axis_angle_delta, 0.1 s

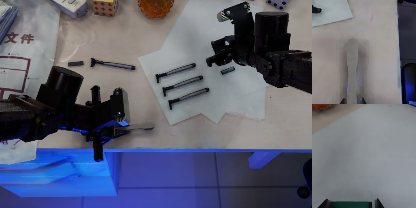R 490 -202 53, 69 35 -63, 44 -90 -2, 37. L 275 32 12, 9 -77 -63, -99 -10 -1, 10. Camera -1 -1 697, 44 -5 -89, -1 -100 5

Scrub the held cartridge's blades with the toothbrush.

right position: 0.8 -0.7 -2.7; rotation: -0.36 0.04 -0.93 4.3; gripper: 0.0
left position: -0.1 -0.9 0.3; rotation: -0.84 -0.21 -0.51 4.3; gripper: 0.0
